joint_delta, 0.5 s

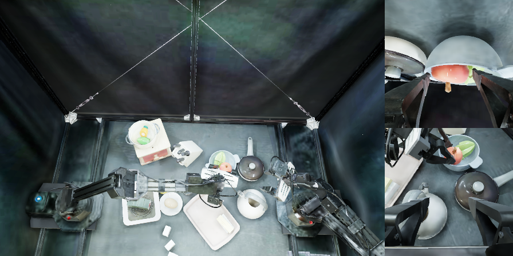R joints -57 -64 72 35 47 -46, 99 -297 137, 26 66 -70, 91 -42 -6, 59. L joints 5 48 -34 38 58 92, 166 -150 66, 54 -30 -78, 28 94 -16, 58. Camera -222 1 1247, 44 0 -90, 2 -100 2

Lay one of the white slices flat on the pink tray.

L457415539485586471499
